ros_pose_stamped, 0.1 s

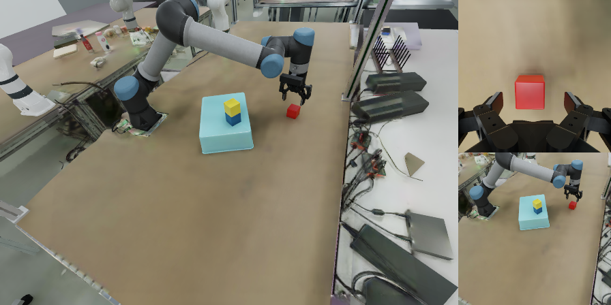R 743 276 94, 0 0 -100, -98 22 0, 80. Camera 839 -547 667, -34 56 -76, 91 40 -11
pose: {position: {x: 0.7435, y: 0.2762, z: 0.0942}, orientation: {x: 0.624, y: -0.781, z: 0.001, w: 0.002}}
gripper: {position: 0.0800}

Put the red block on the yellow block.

pose: {position: {x: 0.7518, y: 0.2908, z: 0.0848}, orientation: {x: 0.633, y: -0.774, z: 0.001, w: 0.002}}
gripper: {position: 0.0798}
